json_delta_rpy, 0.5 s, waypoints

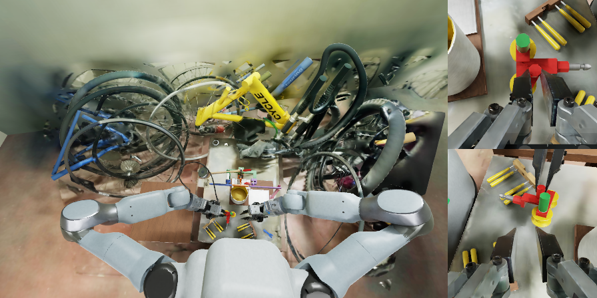R 252 -36 116, -11 69 -72, 98 18 2, 19. L 263 46 86, -9 -69 -71, -98 20 -7, 11. Camera 79 34 1187, 46 3 -89, 5 -100 -1

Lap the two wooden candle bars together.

{"right": {"position": {"x": -0.1, "y": -12.6, "z": -12.4}, "rotation": {"roll": -10.0, "pitch": -8.7, "yaw": 32.7}}, "left": {"position": {"x": 30.5, "y": 68.9, "z": 49.1}, "rotation": {"roll": -15.3, "pitch": -25.9, "yaw": 14.3}, "grip": 0.00}}
